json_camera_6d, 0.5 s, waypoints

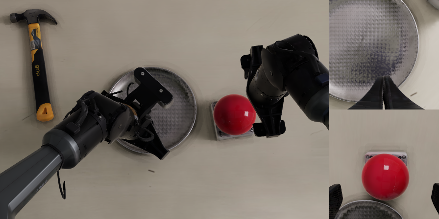R 176 -15 788, 1 25 97, 13 96 -25, 100. L -40 34 817, 23 11 97, 71 67 -24, 0. Camera 877, 0 -32 -95
{"right": {"position": [0.176, -0.015, 0.788], "rotation": [0.992, -0.127, 0.019, 0.128, 0.961, -0.246], "gripper": 0.100}, "left": {"position": [-0.040, 0.034, 0.817], "rotation": [0.669, -0.739, -0.079, 0.706, 0.665, -0.242], "gripper": 0.000}}

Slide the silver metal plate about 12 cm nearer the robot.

{"right": {"position": [0.176, -0.015, 0.788], "rotation": [0.992, -0.127, 0.019, 0.128, 0.961, -0.245], "gripper": 0.100}, "left": {"position": [-0.031, 0.053, 0.870], "rotation": [0.681, -0.733, -0.010, 0.711, 0.663, -0.234], "gripper": 0.000}}
